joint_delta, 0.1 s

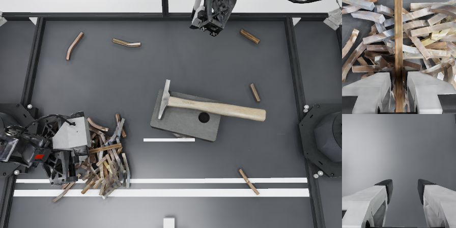R joints -44 14 6 21 48 -46, 291 -67 160, 7 50 -86, 99 -14 0, 27. L joints -17 -19 57 18 34 -44, -41 209 81, 7 -35 -93, -97 -23 1, 9. Camera -131 -13 704, 29 1 -96, 0 -100 -1

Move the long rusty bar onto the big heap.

R500500500500500500501 L500500500500501500512
